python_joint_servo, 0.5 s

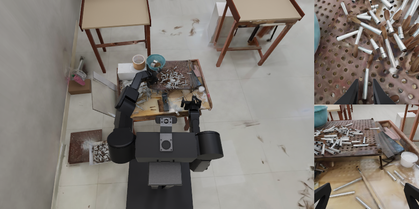R joints 3 4 0 -105 -6 -1 31, 452 -214 111, 94 2 -33, 1 -100 -4, 99. L joints 56 -6 -37 34 20 -42 -39, 645 41 87, 38 -48 -79, -85 -51 -10, 20. Camera -192 47 1263, 46 -1 -89, 0 -100 1
right.servo_j([0.054, 0.065, -0.003, -1.841, -0.100, -0.012, 0.549])
right.gripper.move(0.099)
left.servo_j([0.983, -0.099, -0.652, 0.600, 0.347, -0.742, -0.680])
left.gripper.move(0.020)

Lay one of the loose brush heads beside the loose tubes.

right.servo_j([0.049, 0.066, -0.004, -1.842, -0.101, -0.012, 0.556])
left.servo_j([0.984, -0.095, -0.654, 0.586, 0.348, -0.741, -0.684])
left.gripper.move(0.000)
